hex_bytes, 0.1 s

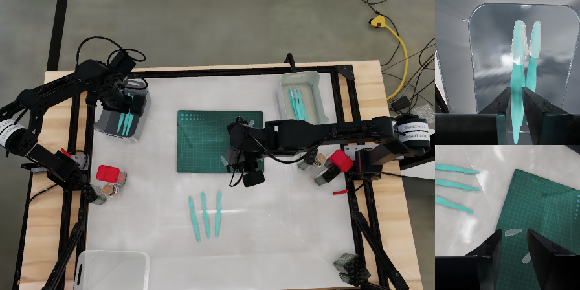R 48 888 197, -52 85 -3, -28 -14 95, 24. L -309 975 381, 0 100 -1, 98 0 -20, 10. Camera 1017, 1 97 26, 100 -1 0

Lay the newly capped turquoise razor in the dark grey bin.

7DE81284985978C5EFB0A7FB800819800800800FFF
